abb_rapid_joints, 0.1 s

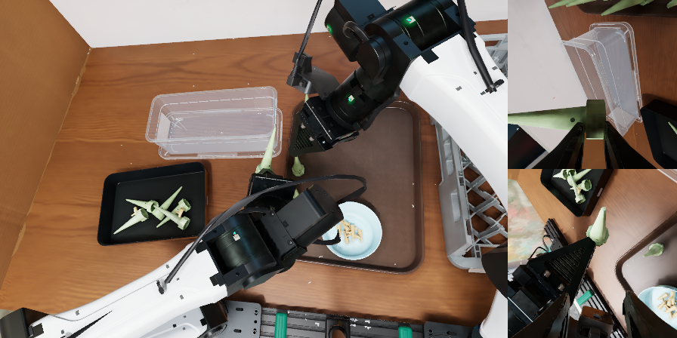R joints 36 113 120 -85 -41 -1, 273 62 274, -23 63 -75, 56 -54 -63, 38. L joints -55 64 48 -48 -50 57, 244 133 205, 79 21 -57, -61 27 -75, 14. Camera 40 24 754, 37 22 -91, 10 -98 -19
T_ROB_R: MoveAbsJ [35.6,113.0,119.7,-84.7,-40.5,-1.2], vmax, fine, tool0;
T_ROB_R: g_MoveTo 38.0;
T_ROB_L: MoveAbsJ [-55.0,64.5,48.3,-48.2,-50.1,57.2], vmax, fine, tool0;
T_ROB_L: g_MoveTo 13.6;

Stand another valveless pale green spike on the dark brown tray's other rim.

T_ROB_R: g_MoveTo 39.0;
T_ROB_L: MoveAbsJ [-54.9,64.1,48.9,-48.0,-50.0,57.1], vmax, fine, tool0;
T_ROB_L: g_MoveTo 7.4;
